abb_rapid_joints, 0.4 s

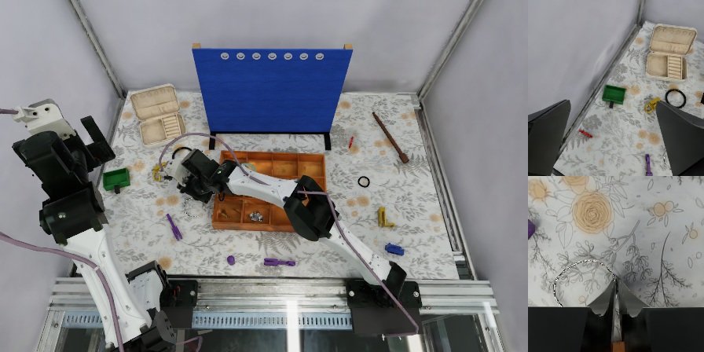R joints 60 150 128 -31 -10 -13, 296 242 18, 16 62 -77, 97 -25 0, 3. L joints 28 49 74 -42 1 0, 235 433 382, 84 46 -29, 47 -88 0, 92. Camera -176 25 981, 50 0 -87, 0 -100 0
T_ROB_R: MoveAbsJ [59.6,149.8,127.9,-30.5,-10.3,-13.2], vmax, fine, tool0;
T_ROB_R: g_MoveTo 3.1;
T_ROB_L: MoveAbsJ [27.6,49.3,74.0,-42.1,0.9,0.1], vmax, fine, tool0;
T_ROB_L: g_MoveTo 92.2;

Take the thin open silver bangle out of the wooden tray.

T_ROB_R: MoveAbsJ [59.7,149.4,126.6,-30.4,-9.8,-12.6], vmax, fine, tool0;
T_ROB_R: g_MoveTo 0.0;
